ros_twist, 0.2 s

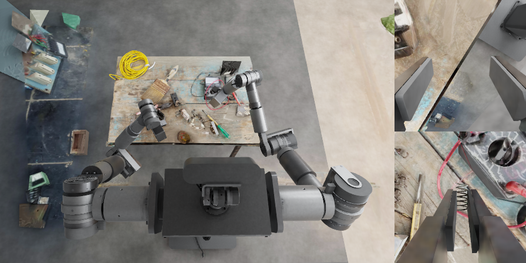R 563 -59 93, 23 26 -94, 76 -65 0, 8. L 362 239 108, -1 -1 -100, -86 -50 1, 44. Camera -43 55 1203, 35 -1 -94, 0 -100 1

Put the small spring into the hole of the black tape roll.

right_twist: {linear: {x: 0.015, y: -0.277, z: -0.006}, angular: {x: -0.04, y: 0.00, z: -1.22}}
right_gripper: {position: 0.001}
left_twist: {linear: {x: 0.000, y: 0.000, z: 0.000}, angular: {x: 0.00, y: 0.00, z: 0.00}}
left_gripper: {position: 0.045}
